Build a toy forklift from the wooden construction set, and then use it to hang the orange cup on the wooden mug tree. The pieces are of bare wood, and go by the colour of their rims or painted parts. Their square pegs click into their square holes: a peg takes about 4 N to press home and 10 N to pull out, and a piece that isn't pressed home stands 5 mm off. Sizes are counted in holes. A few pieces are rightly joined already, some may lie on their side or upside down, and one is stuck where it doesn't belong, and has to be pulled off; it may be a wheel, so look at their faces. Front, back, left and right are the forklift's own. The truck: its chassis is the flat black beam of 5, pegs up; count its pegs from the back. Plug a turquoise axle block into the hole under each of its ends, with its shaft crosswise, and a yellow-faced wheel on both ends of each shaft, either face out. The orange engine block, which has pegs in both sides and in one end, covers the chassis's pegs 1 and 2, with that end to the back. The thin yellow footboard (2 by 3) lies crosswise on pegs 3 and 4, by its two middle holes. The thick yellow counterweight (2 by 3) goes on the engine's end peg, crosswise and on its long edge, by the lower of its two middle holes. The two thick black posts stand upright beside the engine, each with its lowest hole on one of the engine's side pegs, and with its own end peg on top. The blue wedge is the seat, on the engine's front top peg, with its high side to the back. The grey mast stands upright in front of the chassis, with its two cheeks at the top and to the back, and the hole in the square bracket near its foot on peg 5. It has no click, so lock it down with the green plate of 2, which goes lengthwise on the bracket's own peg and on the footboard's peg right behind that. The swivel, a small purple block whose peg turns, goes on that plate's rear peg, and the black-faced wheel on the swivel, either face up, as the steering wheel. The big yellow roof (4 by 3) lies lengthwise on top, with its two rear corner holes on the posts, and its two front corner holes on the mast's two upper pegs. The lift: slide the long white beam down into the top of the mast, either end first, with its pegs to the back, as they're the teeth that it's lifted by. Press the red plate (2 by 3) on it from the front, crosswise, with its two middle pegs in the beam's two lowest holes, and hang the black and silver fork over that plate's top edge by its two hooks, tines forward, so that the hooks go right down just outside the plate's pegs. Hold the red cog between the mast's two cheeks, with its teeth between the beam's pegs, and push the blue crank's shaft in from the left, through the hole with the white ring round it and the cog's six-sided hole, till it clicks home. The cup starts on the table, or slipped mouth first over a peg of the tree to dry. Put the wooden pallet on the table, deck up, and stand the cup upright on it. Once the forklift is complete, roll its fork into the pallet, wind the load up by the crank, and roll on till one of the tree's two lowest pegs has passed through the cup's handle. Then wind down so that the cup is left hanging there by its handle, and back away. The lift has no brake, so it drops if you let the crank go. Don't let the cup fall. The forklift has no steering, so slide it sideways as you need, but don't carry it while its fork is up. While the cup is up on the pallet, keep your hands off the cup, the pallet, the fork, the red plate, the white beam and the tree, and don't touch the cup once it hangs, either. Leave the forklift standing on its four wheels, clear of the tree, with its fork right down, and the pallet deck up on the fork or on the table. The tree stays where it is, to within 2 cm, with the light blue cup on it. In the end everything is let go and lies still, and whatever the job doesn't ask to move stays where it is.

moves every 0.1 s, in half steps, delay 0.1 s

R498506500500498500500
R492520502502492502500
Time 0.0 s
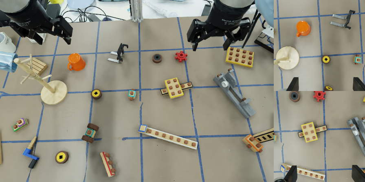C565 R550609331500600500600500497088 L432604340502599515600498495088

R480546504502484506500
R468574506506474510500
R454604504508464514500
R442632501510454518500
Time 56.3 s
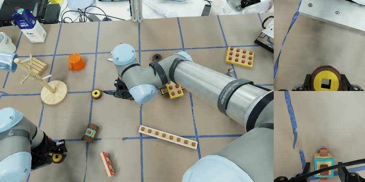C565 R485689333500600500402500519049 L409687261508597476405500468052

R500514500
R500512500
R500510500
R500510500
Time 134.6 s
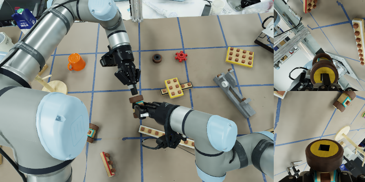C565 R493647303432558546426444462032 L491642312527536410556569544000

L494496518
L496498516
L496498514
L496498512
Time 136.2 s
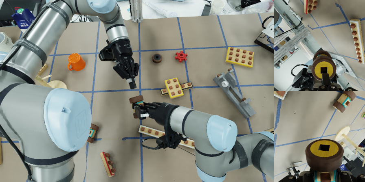C565 R493648303432558546426444462032 L490640317527536410556569544000

L498502506
L498504504
L498504502
L498504502
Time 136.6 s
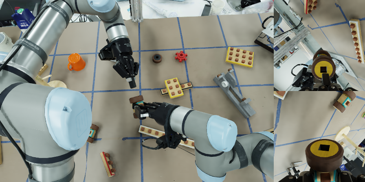C565 R493647303432558546426444462032 L490640317527535410556570544000

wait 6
R500502500500498498490
R502508504502496494490
R504516508504492490490
R508526516506488484490
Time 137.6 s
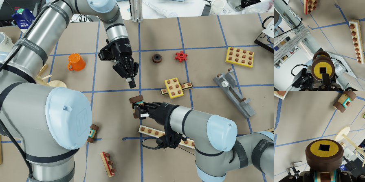C565 R493648303432558545426445461032 L490640317527535410556570544000

R512536522508484476490
R518548528510478470490
R522558532512472464490
R526566534514466460490
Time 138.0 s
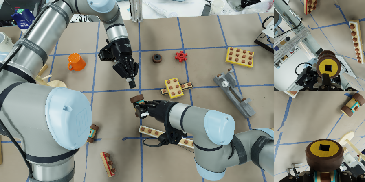C565 R494651306435562543424453455032 L490640317527535410556570544000

R530572534514462456490
R532578534514456454490
R536582532514450452490
R538584530512444452490
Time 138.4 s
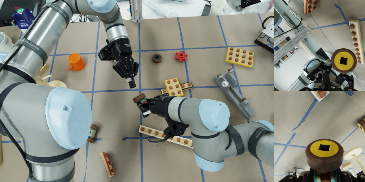C565 R497659310441571538426469441032 L490640317527535410556570544000

R542586526512440452490
R544584520510436454490
R544582516508434456490
R546580510506432458490
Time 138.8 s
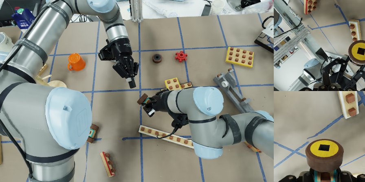C565 R502669313448581528438487423032 L490640317527535410556570544000

R544576506504432462490
R544570502502432466490
R542564500502434470490
R540558496500438474490
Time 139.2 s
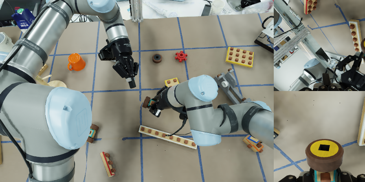C565 R507678314456588516461497408032 L490640317527535410556570544000

R538552494498442478490
R534544494498448482490
R530538494498454486490
R524530494498464490490
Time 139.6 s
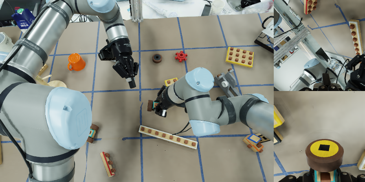C565 R512684313462592506485500401032 L490640317527535410556570544000

R518522494498474492490
R512514496498484496490
R508510498498490498490
R504506498
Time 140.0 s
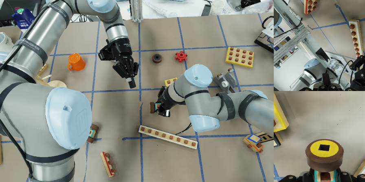C565 R514687313465594501497500400032 L490640317527535410556570544000

R502504498
R502504498
hold
hold
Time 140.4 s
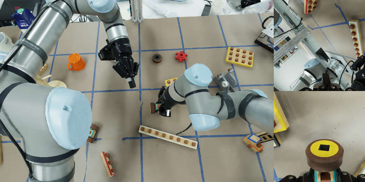C565 R514687313465594500499499400032 L490640317527535410556570544000

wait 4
R500502500
R498504500
R498506500
R498506500
R498508500
R498508500
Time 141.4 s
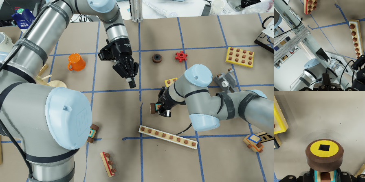C565 R514688313465594500499499400032 L490640317527535410556570544000

R498508500
R498508500
R498508500
R498508500
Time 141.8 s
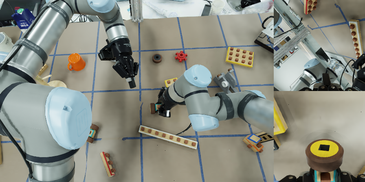C565 R514689313465594500499499400032 L490640317527535410556570544000

R498506500
R500506500
R500506500
R500506500
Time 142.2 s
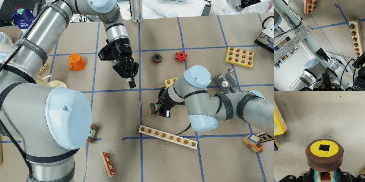C565 R514690313465594500499499400032 L490640317527535410556570544000

R500506500
R500508500
R500508500
R500508500
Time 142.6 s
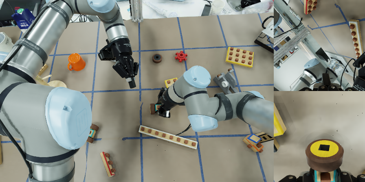C565 R514691313465594499499499400032 L490640317527535410556570544000

R500508500
R500504500
R500500500
R500500500
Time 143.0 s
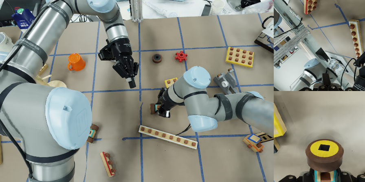C565 R514691313465594500499499400032 L490640317527535410556570544000

R500498500
R502496500
R502494500
R502492500
R502490500
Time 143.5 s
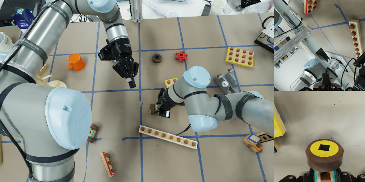C565 R514691313465594499499499400032 L490640317527535410556570544000

R502490502
R502492502
R500494502
R500496502502500500514
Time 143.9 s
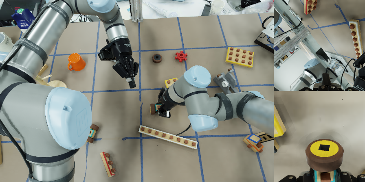C565 R514691313465594499499499400032 L490640317527535410556570544000

R500496502502500500512
R500498502502500500512
R500498502502500500512
R500500500500500500512
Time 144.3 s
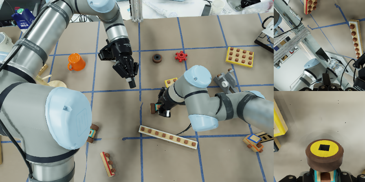C565 R514690313465594500499499400038 L490640317527535410556570544000

hold
hold
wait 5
R512468502
R524436502
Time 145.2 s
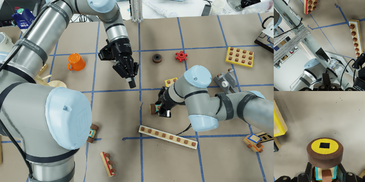C565 R514690313465594500499499400044 L490640317527535410556570544000

R536404502
R544382502
R536404502
R526430500
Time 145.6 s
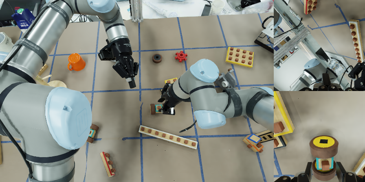C565 R518681313465594499499499400044 L490640317527535410556570544000

R514458500
R508478500
R504488500
R502494500
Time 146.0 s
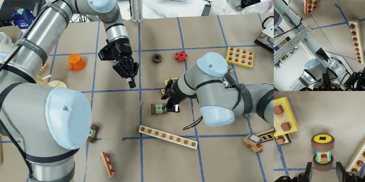C565 R520674313465594499499499400044 L490640317527535410556570544000

hold
hold
hold
hold
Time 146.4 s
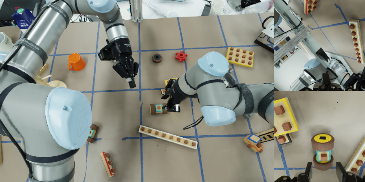C565 R521673313465594500499499400044 L490640317527535410556570544000

hold
R500502502500502500500
R502504506498508498500
R506506514494516496500
R510508522490526492500
R514510534486536488500
R518512542482548486500
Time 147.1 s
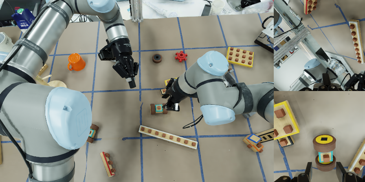C565 R521674315466594500493498400044 L490640317527535410556570544000

R523514552480558482500
R527516558480566480500
R529516564480572478500
R531518568480578478500
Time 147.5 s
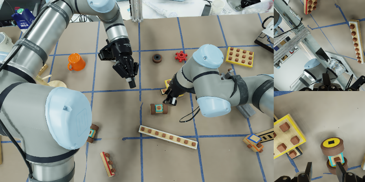C565 R524675321473596500470491405044 L490640317527535410556570544000

R531518572480582476500
R531518572482586476500
R531518574484586476500
R531518572488586476500
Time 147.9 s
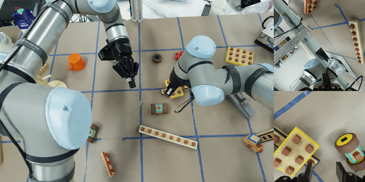C565 R528677329482598499439488421044 L490640317527535410556570544000

R531518570490582478500
R529516566492578478500
R525516560494572480500
R523514554496566482500
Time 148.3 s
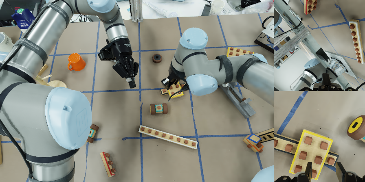C565 R531679338491600500415492447044 L490640317527535410556570544000

R518512546498556484500
R514510536500546488500
R510506526500532490500
R506504516500520494500
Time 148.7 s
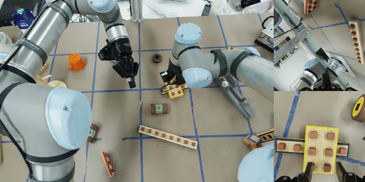C565 R534681343498600500405498470044 L490640317527535410556570544000

R504504510500512496500
R502502504500506498500
hold
hold
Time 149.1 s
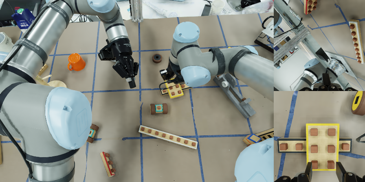C565 R534681345500600500403500476044 L490640317527535410556570544000

hold
R500502500498500500538
R500502500498500500538
R500502500498500500538
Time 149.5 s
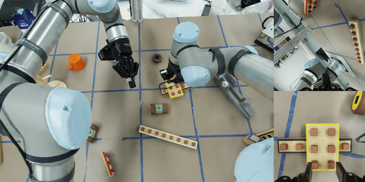C565 R534681345500600500403500477044 L490640317527535410556570544000

R500500500500500500538
R500500500500500500530
R500500500500500500515
hold
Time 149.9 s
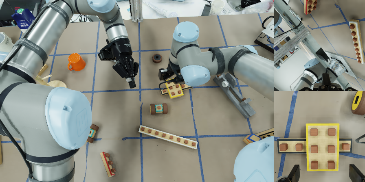C565 R534681345500600500403500477081 L490640317527535410556570544000

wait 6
R500508500
R500516498
R502522498
R502528498
R502528498
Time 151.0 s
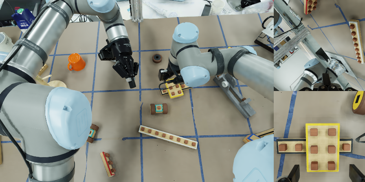C565 R534682345500600500403500477081 L490640317527535410556570544000

R502526498
R502524498
R502522498
R502520498
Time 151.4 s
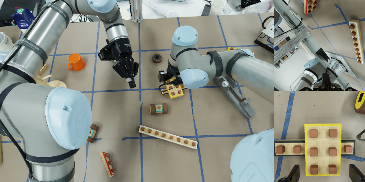C565 R534686345500600500403500477081 L490640317527535410556570544000

R502520500
R502518500
R502516500
R502514500
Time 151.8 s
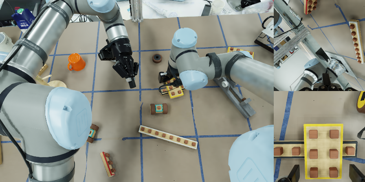C565 R534688345500600500403500477081 L490640317527535410556570544000

R502514500
R502512498
R502512498
R500510498
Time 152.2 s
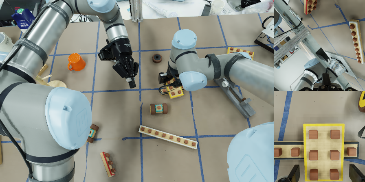C565 R535689345500600500403500477081 L490640317527535410556570544000

R500510500
R500510500
R500510500
R502510500
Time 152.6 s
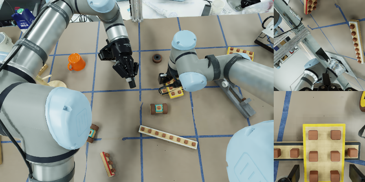C565 R535690345500600500403500477081 L490640317527535410556570544000

R502510498
R502510498
R500510498
R500508500
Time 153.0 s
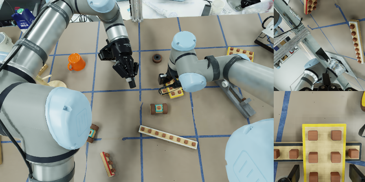C565 R535691345500600500403500477081 L490640317527535410556570544000

R500506500
R500504500
hold
hold
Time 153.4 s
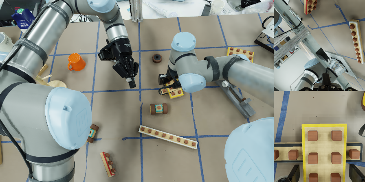C565 R535692345500600500403500477081 L490640317527535410556570544000

hold
R502502500502500500460
R502500500502500500460
R502500498502500500460
R500500500
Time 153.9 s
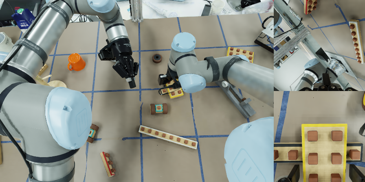C565 R535692345500600500403500477078 L490640317527535410556570544000

R500498500500500500460
R500498500500500500460
R500498500500500500460
R500498500500500500460
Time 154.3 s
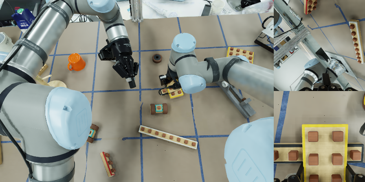C565 R535693345500600500403500477064 L490640317527535410556570544000

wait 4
R500464502
R498428502
R498430502
R498444502
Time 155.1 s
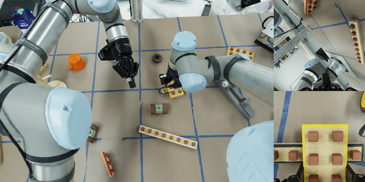C565 R535689345500600500403500477064 L490640317527535410556570544000

R500466500
R498482500
R498492500
hold
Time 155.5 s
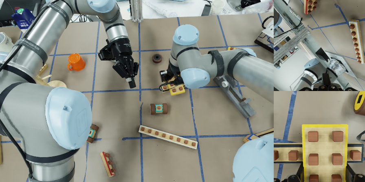C565 R535683345500600500403500477064 L490640317527535410556570544000

R500504500
R500508500
R500508500
R500508500
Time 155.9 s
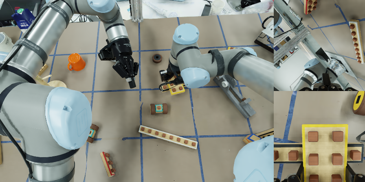C565 R534682345500600500403500477064 L490640317527535410556570544000

R500508498
R502506498
hold
hold
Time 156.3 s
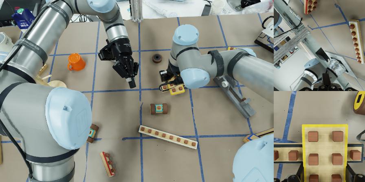C565 R534683345500600500403500477064 L490640317527535410556570544000

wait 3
L480484508512500502500
L428444531536502506500
L361392557566504513500
L297342578592502525500
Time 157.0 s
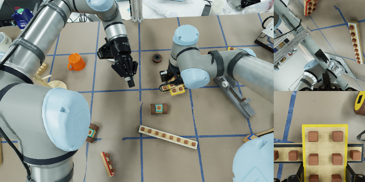C565 R535684344500600500403500477064 L487638319526540412556567548000

L325362566580500523500
L315350564584496527500
L344372550568494525500
L386404535550494519500
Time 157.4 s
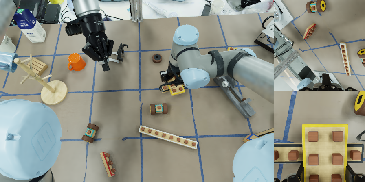C565 R535684344500600500403500477064 L466621327521570432551552568000

L424436521532496514500
L458464510518498508500
L478484504508498504500
L488492502
